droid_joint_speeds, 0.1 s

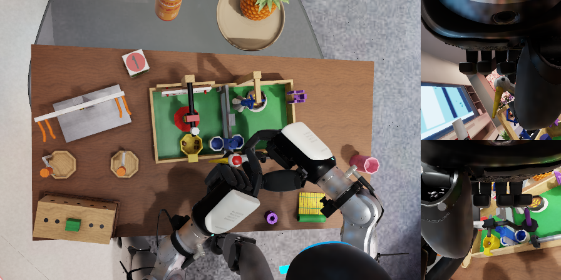R joints -40 -41 -7 -38 -21 27 54, 251 -9 323, -11 70 -70, -99 -9 6, 13, tips -30 -81 202, -27 -110 211, -11 -72 124, 12 -75 124, 33 -86 130. L joints -34 32 -54 -4 99 50 39, 258 2 331, 86 -31 -41, 15 -61 78, 31, tips 3 79 199, 4 127 207, 10 76 122, 32 81 120, 54 87 122. Camera 314 189 1016, -4 -18 -98, 3 -98 18

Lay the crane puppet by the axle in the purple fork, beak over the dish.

[0.00, 0.00, 0.00, 0.00, 0.00, 0.00, 0.00, 1.00, 0.000, 0.000, 0.000, 0.000, 0.000, 0.000, 0.000, 0.000, 0.000, 0.000, 0.000, 0.000, 0.000, 0.000, 0.000, 0.05, 0.01, -0.03, -0.08, 0.11, 0.03, -0.07, 0.62, 0.000, 0.000, 0.000, 0.000, 0.000, 0.000, 0.000, 0.000, 0.000, 0.000, 0.000, 0.000, 0.000, 0.000, 0.000]
